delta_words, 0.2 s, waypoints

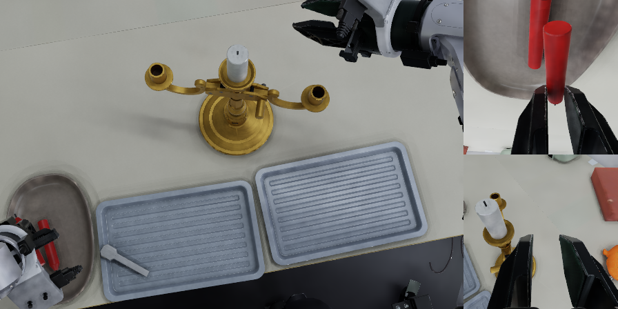R 80 557 281, -80 50 34, 40 1 92, 22. L -282 768 75, -17 93 34, -87 2 -49, 13. Camera 822, 0 97 23, 100 0 0

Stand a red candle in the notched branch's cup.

R right 0 tipaway 0 open 1 L right 14 up 27 away 30 tipaway 7 cw 5 close 13
